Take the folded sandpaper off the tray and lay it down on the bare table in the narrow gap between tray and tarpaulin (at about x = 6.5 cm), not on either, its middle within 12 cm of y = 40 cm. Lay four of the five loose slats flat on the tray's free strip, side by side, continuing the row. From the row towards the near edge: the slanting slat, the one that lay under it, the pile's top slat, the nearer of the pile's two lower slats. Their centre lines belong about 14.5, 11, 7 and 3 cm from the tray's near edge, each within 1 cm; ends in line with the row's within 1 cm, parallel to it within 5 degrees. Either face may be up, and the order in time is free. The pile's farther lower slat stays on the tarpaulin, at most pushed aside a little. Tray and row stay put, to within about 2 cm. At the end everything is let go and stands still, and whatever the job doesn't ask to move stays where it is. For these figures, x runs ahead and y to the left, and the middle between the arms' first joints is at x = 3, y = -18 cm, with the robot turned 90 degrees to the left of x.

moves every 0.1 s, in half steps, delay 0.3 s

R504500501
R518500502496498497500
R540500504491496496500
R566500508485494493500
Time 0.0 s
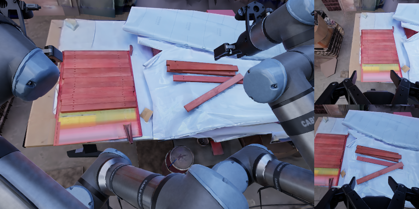C556 R569613379489588546597501522088 L420609351490587549598501518088

R593498507479492494500
R617498508477490495500
R638496504474490499500
R657494502473488504500
R670492497475488511500
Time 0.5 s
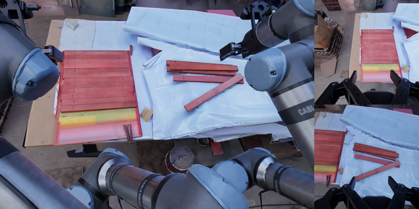C556 R576613379490591541597500525088 L420609351490587549598501518088

R680490491480488516500
R685488484485490521500
R682486479493492523500
R675486473497494524500
R657486472503496523500
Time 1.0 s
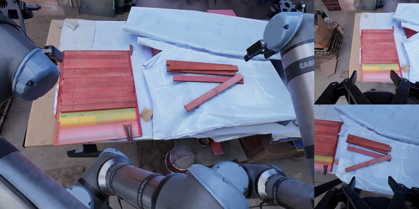C556 R599612379486595527595506530088 L420609351490587549598501518088

R635488471504498519500
R601490476505498515500
R567492483504500509500
R539494490503500505500
R519496496
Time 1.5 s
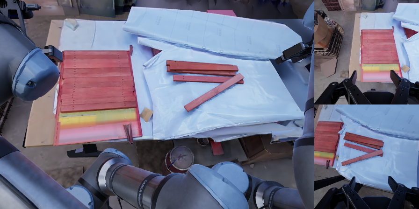C556 R623610376474593525593517533088 L420609351490587549598501518088

R511498498
R504498499
hold
hold
hold
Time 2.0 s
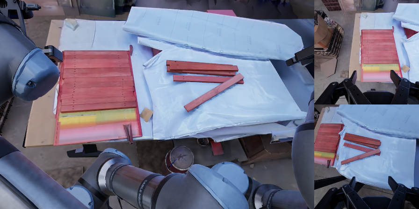C556 R630610374471592526592520533088 L420609351490587549598501518087

hold
L503508505
L511530515495500493500
L526564530490500488500
L547608547484498480500
L573652560477498475500
L606694567471496473500
L642730564463496474500
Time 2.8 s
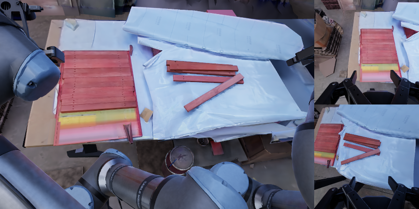C556 R630610374471592526592520533088 L422612352492588547598499518087

L621686548469496481500
L644704532466496485500
L667718511464496488500
L636676502471496492500
L657694482466496495500
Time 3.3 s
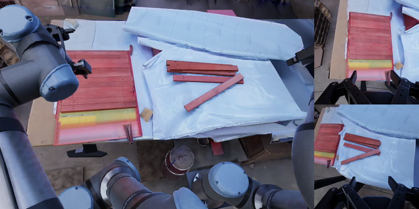C556 R630610374471592526592519533088 L437639361504594534597489520087

L669702456465496501500
L635660459473498503500
L642666438472498506500
L637662420473498511500
L629656409475498513500
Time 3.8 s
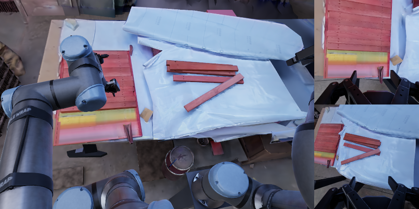C556 R630610374471592526592519533088 L459668361507598517596489524087

L613640407479498514500
L586606422483498511500
L554570446490498508500
L531540468495500505500
L516522483
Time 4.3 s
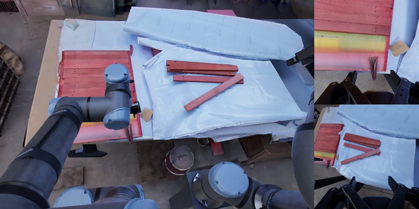C556 R630610374471592526592519533088 L479692350502600504596497526087

L508510491
L503506496
hold
hold
hold
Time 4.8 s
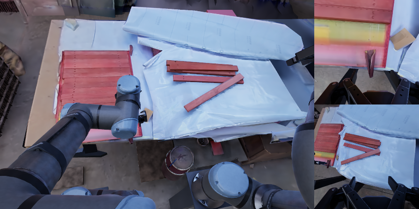C556 R630610374471592526592519533088 L485699345500600500596500527087

hold
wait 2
L498510500500498500468
L498522500500498500468
L496534499498498500468
L496542499498496500490
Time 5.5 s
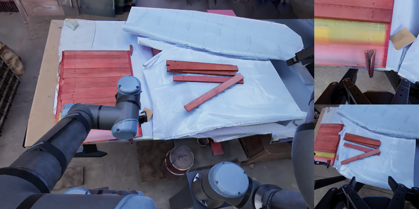C556 R630610374471592526592519533088 L485699345499600500596500527087

L495546497498496500482
L495548497
L496548497
L498548500
L498544500
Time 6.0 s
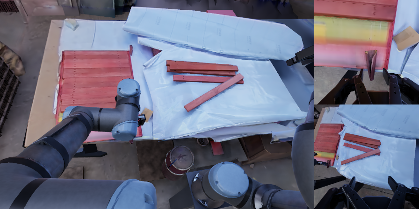C556 R630610374471592526592519533088 L484704345499600500596501528055

L500540500
L500532500
L500526500
L500518500
L500514500
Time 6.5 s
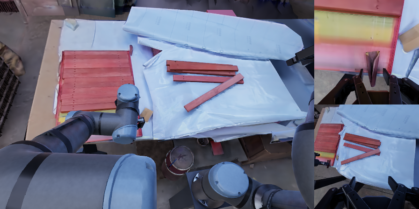C556 R630610374471592526592519533088 L484711344499600500596501529056

L500508500500500498460
L500504500500500498460
L500502500500500498460
hold
L502500500500500500460
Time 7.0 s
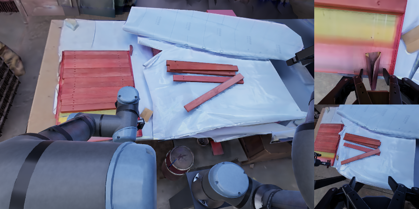C556 R630610374471592526592519533088 L484713344500600500596501529056

L502500500500500500470
L502500500500500500470
L500500500500500500470
hold
hold
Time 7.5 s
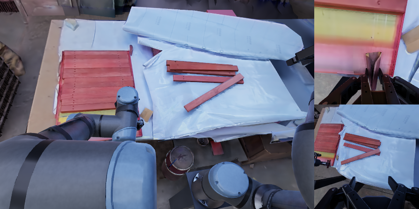C556 R630610374471592526592519533088 L484714344500600500596500529030

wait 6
L500494500
L500488500
L500476500
L500464502
L500458502
L500452502
L500450500
L500448500
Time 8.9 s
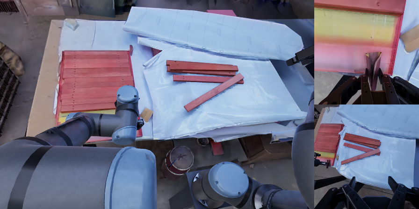C556 R630610374471592526592519533088 L484711344500600499596500529029

L500460500
L500472502
L500484502
L502492502
L500496502
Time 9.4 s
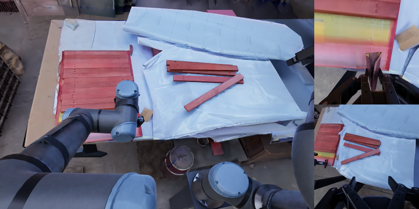C556 R630610374471592526592519533088 L484705344500600499596500529029

hold
L505496517
L512490558501502494490
L526484618503506486490
L540484682504510480490
L548490737506512473490
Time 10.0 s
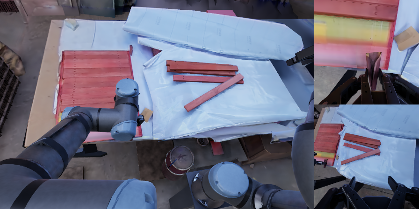C556 R630610374471592526592519533088 L484703345500600500596500529029

L539496696505510478490
L541506715505512477490
L539516715507512477490
L536524708507512477490
L531526674506510481490
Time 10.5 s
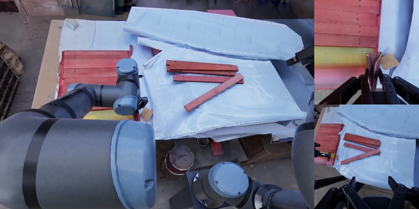C556 R630610374471592526592519533088 L489701370510599502596490524029

L520522621503506486490
L511516574502504490490
L506510538
L503508517
L501506506
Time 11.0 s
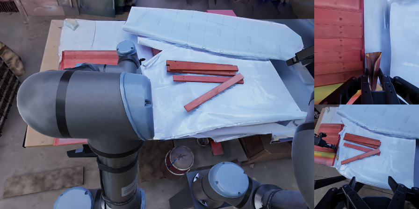C556 R630610374471592526592519533088 L494703398520598504596479519029

L502506502
L500504500
hold
hold
hold
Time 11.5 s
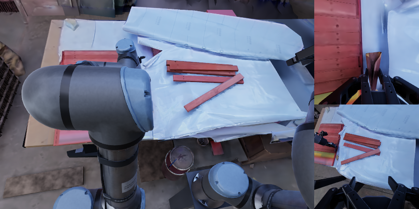C556 R630610374471592526592519533088 L495704401523597504596477518029

hold
L502512500
L506522501
L508534500
L510542500
L512544501
L510544500
L510540500
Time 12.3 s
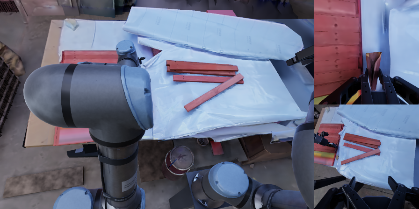C556 R630610374471592526592519533088 L495706401523597504596477518029

L508534500
L506526499
L504520499
L504512499500500502514
L502508498500500502511
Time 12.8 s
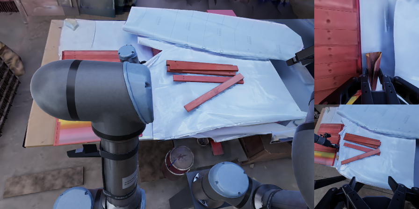C556 R630610374471592526592519533088 L496712402523597504596477518029

L502504498500500502511
L500500500500500500511
L498490500500500500508
L496478499
L492466498
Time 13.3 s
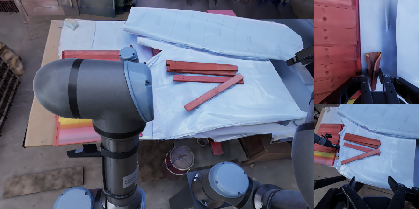C556 R630610374471592526592519533088 L497714402522597504596477518036

L490456498
L490450500
L490448500
L490448500
L488448499
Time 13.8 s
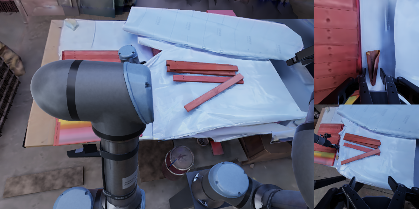C556 R630610374471592526592519533088 L496711401522597504596478518040

L492458500
L494458501
L496456501
L498452500
L500448500
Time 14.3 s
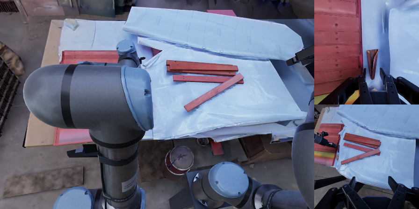C556 R630610374471592526592519533088 L495704401522597504596478518040

L500446500
L500446500
L500458502
L500458502
L500456502
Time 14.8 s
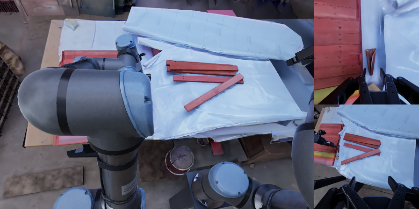C556 R630610374471592526592519533088 L494698401522597504596478518040

L500452500
L500448500
L500446500
L500446500
L500458500
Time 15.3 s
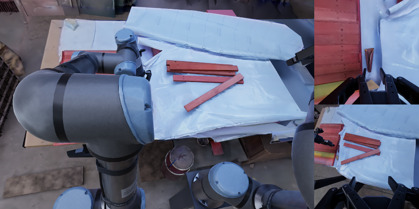C556 R630610374471592526592519533088 L494692401522597504596478518040

L500470500
L500480500
L500488500
L500492500
L500496500
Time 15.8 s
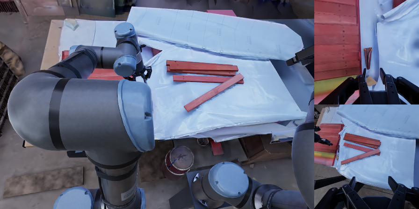C556 R630610374471592526592519533088 L494686401522597504596478518040

hold
hold
hold
hold
L517498506502506502500
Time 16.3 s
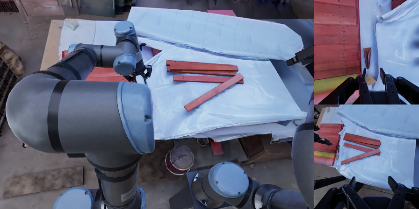C556 R630610374471592526592519533088 L494684401522597504596477518040

L566486516507526506500
L642470526516556510500
L730450526525588516500
L704456520522578513500
L767444505527598516500
L705458496520574510500
L765446474526592514500
L706458474520572510500
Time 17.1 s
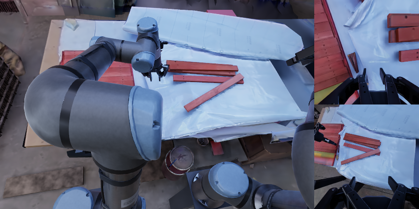C556 R630610374471592526592519533088 L516679404519598507598482488040

L758446448526588512500
L698460454521566508500
L733452430525578509500
L734452416525578509500
L687462429519562508500
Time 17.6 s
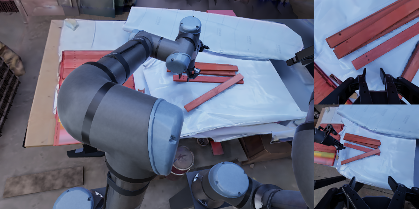C556 R630610374471592526592519533088 L550671402517598511584492447040

L652470436515550507500
L597482457509532504500
L557492473505518503500
L530498484504510503500
L514502493
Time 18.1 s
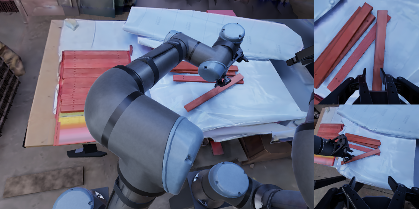C556 R630610374471592526592519533088 L581665392518597516561502421040

L507502495
L504504499
hold
hold
hold
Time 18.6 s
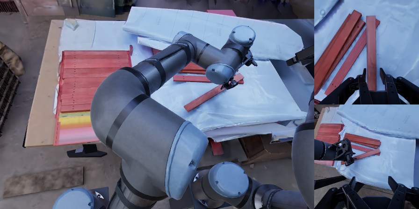C556 R630610374471592526592519533088 L586663389518597517556504417040

hold
hold
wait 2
L498510502495500503514
L500522502492498509514
L499534504489498512514
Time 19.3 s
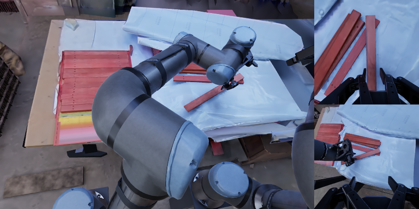C556 R630610374471592526592519533088 L586664389517597517555505417040

L501542506488498516514
L501546504488498516500
L501544504488500516500
L501544504491500512500
L503542505494500509500
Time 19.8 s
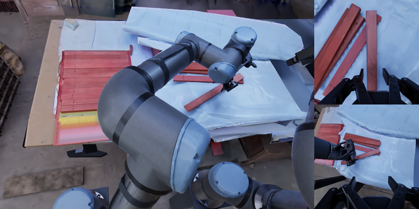C556 R630610374471592526592519533088 L586668390513598513556504417054

L504534503
L504532503
L504530503
L504526503
L502524500
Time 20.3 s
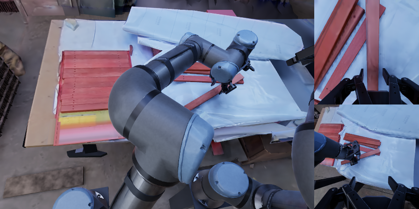C556 R630610374471592526592519533088 L586674391507599509556504417054

L502518500
L502514500
L502510500500500500460
L500506500500500500460
L500504500500500500460
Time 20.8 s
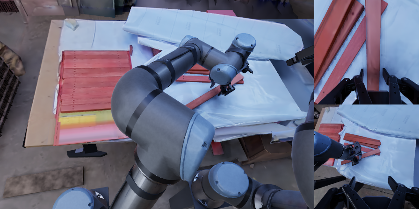C556 R630610374471592526592519533088 L587677391507599509556504417054

hold
L500502500500500500460
L500502500500500500465
L500502498500500500465
L500502498500500500465
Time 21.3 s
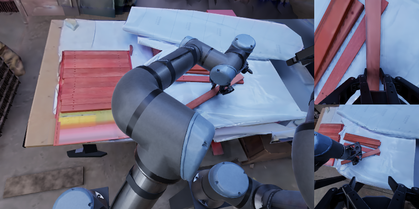C556 R630610374471592526592519533088 L587678391507599509556504417035

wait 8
L500494498
L500488498
L500476498
L500464498
L500454500
L500446500
L500454500
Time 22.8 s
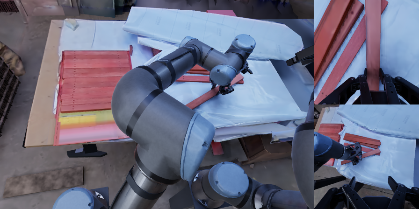C556 R630610374471592526592519533088 L587678391506599509556504417035

L500464500
L500476500
L500482500
L502488500
L502492500
